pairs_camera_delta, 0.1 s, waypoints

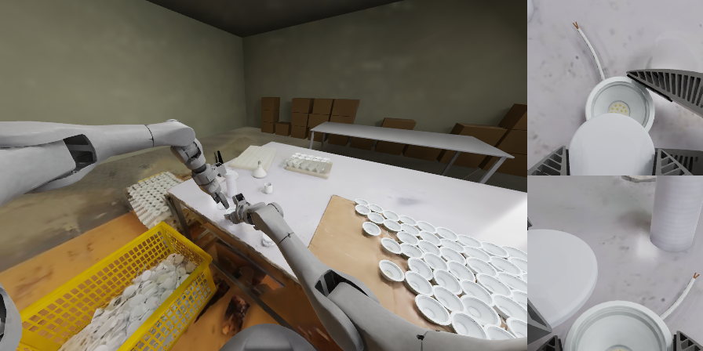R -170 208 817, -46 20 86, 82 -29 50, 78. L -210 143 748, 17 71 68, 81 30 -51, 61. Base. Camera 646, 0 -87 -50

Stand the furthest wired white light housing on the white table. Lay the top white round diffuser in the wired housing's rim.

R: position x=+0 y=+0 z=+0 rotation rx=+0.0 ry=-0.1 rz=+0.3 grip=-5 | L: position x=+17 y=+9 z=+30 rotation rx=+0.2 ry=+0.1 rz=+0.3 grip=-5 | base forward=+0 left=+0 turn_left=-0.1
